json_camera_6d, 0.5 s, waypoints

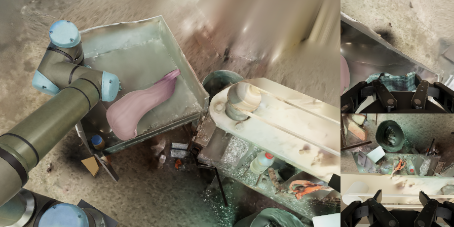R 397 164 551, 23 4 97, -88 -41 22, 88. L -355 -153 986, -25 18 95, -76 -65 -7, 73. Camera 991, 0 -48 -88
{"right": {"position": [0.397, 0.164, 0.551], "rotation": [-0.409, 0.911, 0.060, -0.884, -0.411, 0.221], "gripper": 0.088}, "left": {"position": [-0.355, -0.153, 0.986], "rotation": [-0.604, 0.739, -0.299, -0.758, -0.648, -0.070], "gripper": 0.073}}

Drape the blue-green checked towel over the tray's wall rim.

{"right": {"position": [0.397, 0.164, 0.551], "rotation": [-0.409, 0.911, 0.060, -0.884, -0.411, 0.221], "gripper": 0.088}, "left": {"position": [-0.393, -0.144, 0.944], "rotation": [-0.683, 0.683, -0.260, -0.660, -0.729, -0.181], "gripper": 0.033}}
